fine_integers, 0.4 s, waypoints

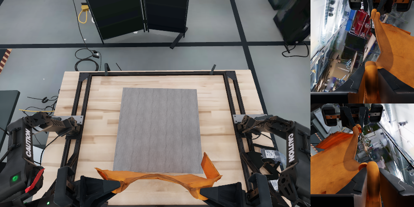R -281 -86 528, 30 95 1, 38 -13 92, 12. L -267 101 522, 30 -95 -1, -38 -11 -92, 12. Camera -258 13 926, 42 0 -91, -1 -100 -1
-28143,-8579,52812,-7594,-20293,-21761,1180,-26732,10112,52222,7636,-20488,21571,1183

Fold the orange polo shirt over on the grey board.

-28121,-8588,52815,-7611,-20289,-21764,0,-26741,10106,52197,7635,-20489,21571,0
